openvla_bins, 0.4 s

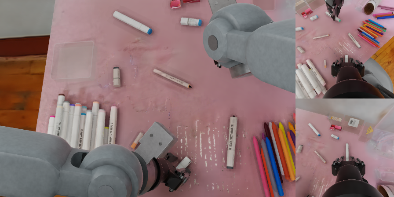R 192 -91 880, 21 0 98, 93 -30 -20, 36. L 71 140 851, 43 9 90, 69 61 -39, 36. Camera 855, -28 -27 -92

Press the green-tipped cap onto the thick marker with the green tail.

128 128 128 128 128 128 0 129 128 128 128 128 128 0
